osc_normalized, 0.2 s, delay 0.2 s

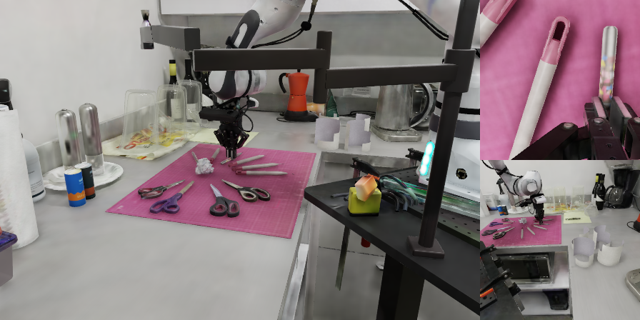R 585 283 15, 0 0 -100, 83 56 0, 10. Camera -506 759 413, 86 -40 -33, -42 -91 0

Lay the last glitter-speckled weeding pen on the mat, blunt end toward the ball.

[0.000, 0.000, 0.000, 0.000, 0.000, 0.000, 1.00]
